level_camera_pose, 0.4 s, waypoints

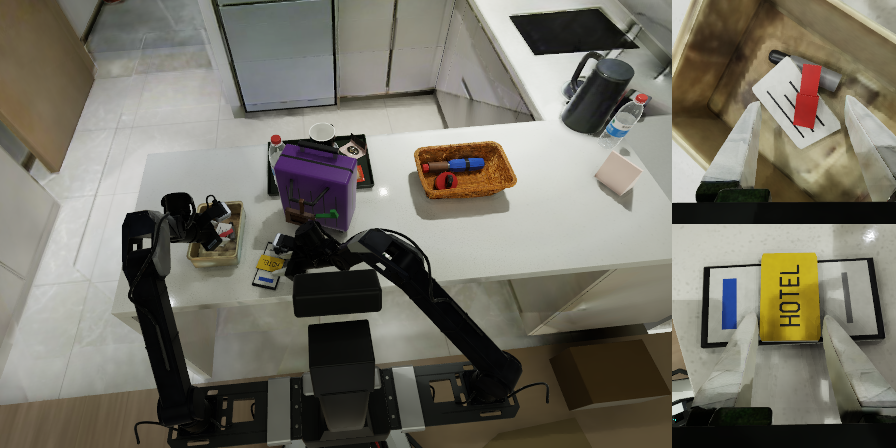R -184 996 518, -75 62 22, 27 -1 96, 45. L -368 961 610, 27 83 50, 63 24 -74, 60. Camera 1018, -2 83 55, 100 2 0
R454749379425562522527499596045 L408740403527583550563524426060

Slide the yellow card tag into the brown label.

R454749379425562522527499596000 L408740403527582550563524426085
